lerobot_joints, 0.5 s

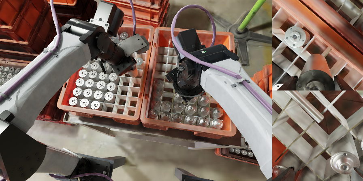R joints 25 99 77 -58 -1 72, 321 -75 122, 15 10 -98, -71 -68 -18, 54. L joints -13 98 82 -55 13 34, 367 103 164, 26 -29 -92, -76 -65 -1, 34. Camera 94 -15 666, 33 15 -93, 17 -98 -10
{"right_j1.pos": 25.5, "right_j2.pos": 99.2, "right_j3.pos": 77.1, "right_j4.pos": -57.5, "right_j5.pos": -1.3, "right_j6.pos": 71.5, "right_grip.pos": 60, "left_j1.pos": -13.4, "left_j2.pos": 98.1, "left_j3.pos": 82.1, "left_j4.pos": -55.2, "left_j5.pos": 12.6, "left_j6.pos": 34.0, "left_grip.pos": 38}

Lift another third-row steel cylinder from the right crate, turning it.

{"right_j1.pos": 26.0, "right_j2.pos": 100.7, "right_j3.pos": 76.8, "right_j4.pos": -62.4, "right_j5.pos": -0.1, "right_j6.pos": 71.3, "right_grip.pos": 60, "left_j1.pos": -13.4, "left_j2.pos": 98.2, "left_j3.pos": 83.9, "left_j4.pos": -54.0, "left_j5.pos": 14.2, "left_j6.pos": 34.0, "left_grip.pos": 21}
